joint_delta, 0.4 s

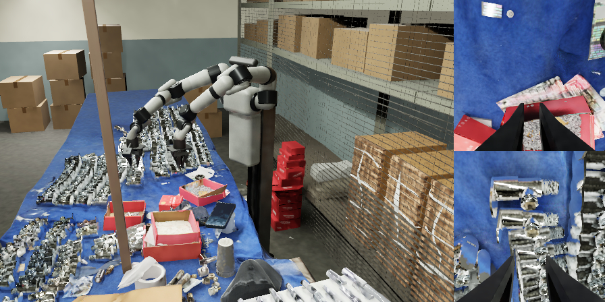R joints -69 20 -63 -60 21 69 -53, 585 -179 93, 1 2 -100, 72 -69 -1, 29. L joints -102 14 -107 -86 50 32 -43, 458 23 112, 0 0 -100, -99 17 0, 14. Torso joints 708. Base. Camera 1418 1451 808, -62 -71 -34, -75 66 0

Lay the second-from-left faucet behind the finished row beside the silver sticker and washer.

R500500500500500500500499 L408651466414457431435501 B500500500
